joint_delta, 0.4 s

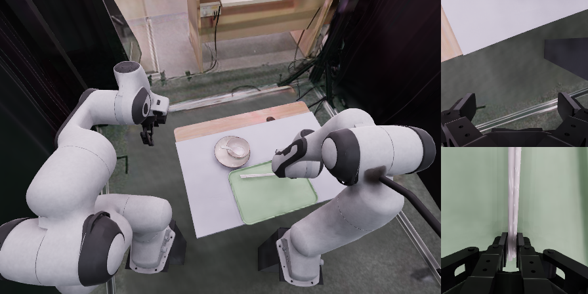R joints 23 3 -16 -168 6 170 -142, 325 -278 52, -1 0 -100, 99 16 -1, 9. L joints 0 -41 1 -154 -1 111 45, 319 312 318, -4 -2 -100, -100 -2 4, 85. Camera -183 33 1122, 50 2 -86, 7 -100 2

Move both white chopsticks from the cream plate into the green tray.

R497511507503522510472491
